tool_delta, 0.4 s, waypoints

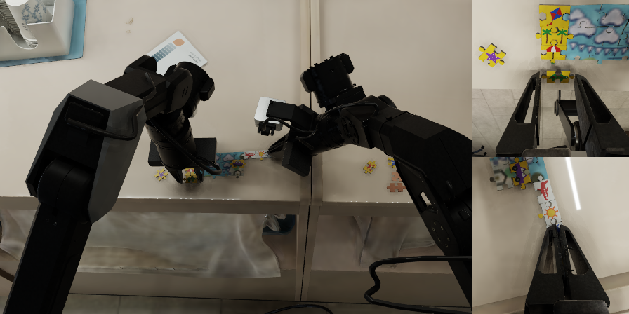R -5 848 431, -62 76 17, 26 0 97, 0. L -147 839 383, 0 100 -10, 100 -1 -3, 27. Camera 862, -8 89 44, 100 8 0

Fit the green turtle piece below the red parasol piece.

R498500500500499501500 L503496506500500501495
